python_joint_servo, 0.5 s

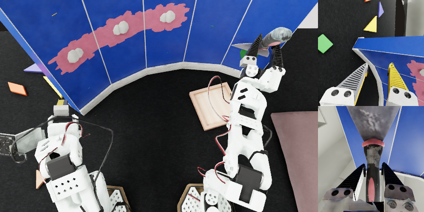R joints 21 -14 46 -52 93, 275 -215 248, 87 -34 35, 36 93 1, 20. L joints -28 -75 53 61 -17, 165 181 164, 72 30 -62, 67 -10 74, 28. Camera -12 3 573, 42 -3 -91, -1 -100 2
right.servo_j([0.360, -0.248, 0.807, -0.907, 1.619])
right.gripper.move(0.020)
left.servo_j([-0.495, -1.314, 0.919, 1.073, -0.303])
left.gripper.move(0.028)

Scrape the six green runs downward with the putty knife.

right.servo_j([0.367, -0.174, 0.761, -0.958, 1.620])
right.gripper.move(0.000)
